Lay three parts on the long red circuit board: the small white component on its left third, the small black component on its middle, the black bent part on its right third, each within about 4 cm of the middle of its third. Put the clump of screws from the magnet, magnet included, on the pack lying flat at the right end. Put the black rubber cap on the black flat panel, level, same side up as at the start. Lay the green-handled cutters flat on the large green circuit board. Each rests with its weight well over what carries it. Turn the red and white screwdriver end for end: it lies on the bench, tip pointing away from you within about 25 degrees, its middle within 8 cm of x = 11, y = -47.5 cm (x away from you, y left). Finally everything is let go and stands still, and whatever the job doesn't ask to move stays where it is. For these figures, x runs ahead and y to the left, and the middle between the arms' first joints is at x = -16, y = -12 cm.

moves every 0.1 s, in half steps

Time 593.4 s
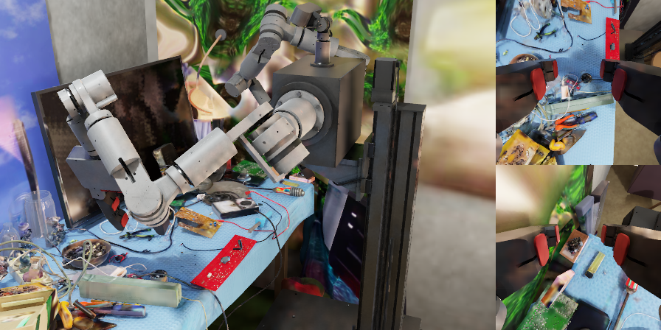C520 R561701800553584505499507400106e521566743 L430674614523586545592496460106e447622536

R491476493
R492484497500502500500
R494484496
R493478494497502499500
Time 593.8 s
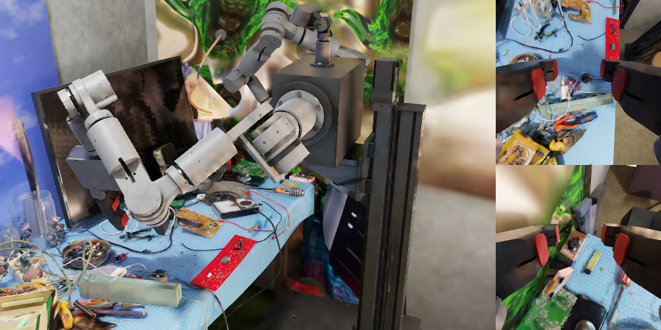C520 R559697799554584505498507400106e522564742 L430674614523586545592496460106e447622536

R491474493
R491474493
R494484496
R494484496500502500500
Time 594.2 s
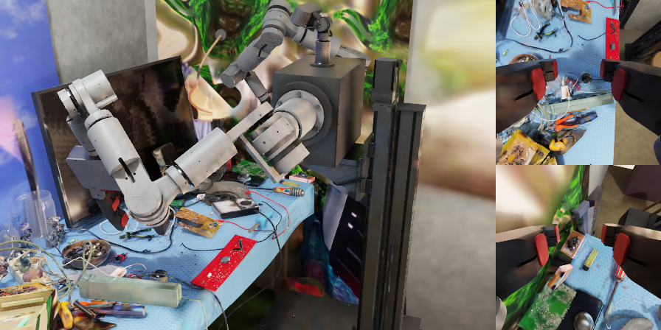C520 R557692798554584504497506400106e523562742 L430674614523586545592496460106e447622536

R491478495
R491474493498502501500
R491472493
R491474493497502499500
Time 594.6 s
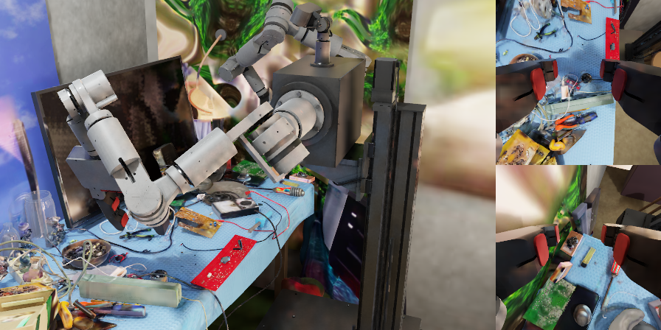C520 R555687797554584502496505400106e524560742 L430674614523586545592496460106e447622536

R489474494
R491474493498502501500
R493478494
R497490497
